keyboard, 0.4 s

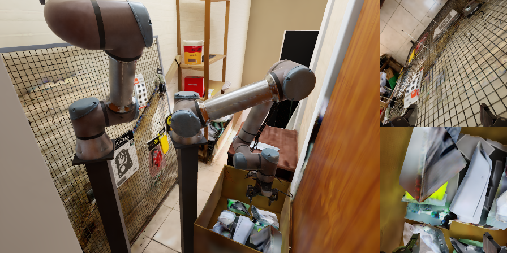R 357 830 733, 0 100 0, -98 0 20, 88. L -460 95 1130, -14 87 48, -96 0 -28, 87. Camera 720, 0 46 89, 100 0 0

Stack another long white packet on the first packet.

R> a45 f41 s29 e10
